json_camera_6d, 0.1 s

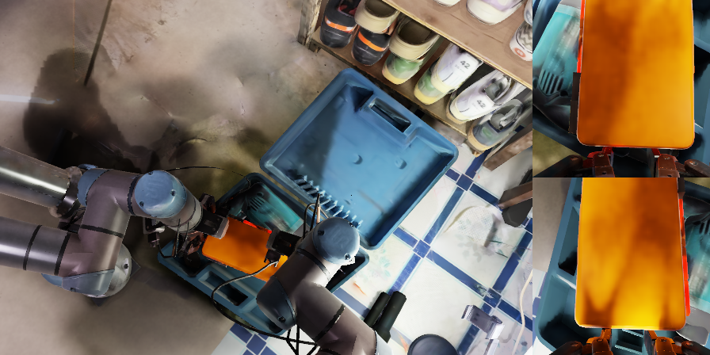R 59 205 975, -18 34 92, 37 -84 39, 37. L -142 125 1004, 12 32 94, -38 89 -26, 37. Camera 1129, 0 -28 -96
{"right": {"position": [0.059, 0.205, 0.975], "rotation": [-0.910, -0.413, -0.023, 0.372, -0.843, 0.388], "gripper": 0.037}, "left": {"position": [-0.142, 0.125, 1.004], "rotation": [0.917, 0.323, -0.233, -0.378, 0.889, -0.258], "gripper": 0.037}}

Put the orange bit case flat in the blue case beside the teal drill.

{"right": {"position": [0.068, 0.271, 0.982], "rotation": [-0.806, -0.592, 0.027, 0.560, -0.747, 0.359], "gripper": 0.037}, "left": {"position": [-0.107, 0.155, 1.019], "rotation": [0.815, 0.500, -0.291, -0.568, 0.791, -0.230], "gripper": 0.037}}
